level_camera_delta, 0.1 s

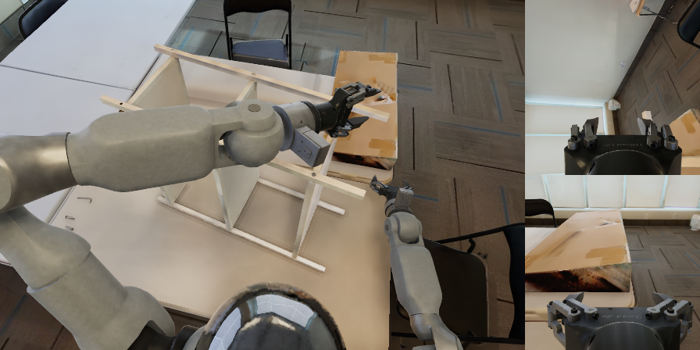R 485 1013 653, 21 42 89, 97 -1 -22, 102. L 226 465 473, 82 28 50, -17 95 -25, 61. Camera 1104, 1 84 55, 100 -1 0

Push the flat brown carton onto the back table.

R500500500500500500500 L496531501495499505499
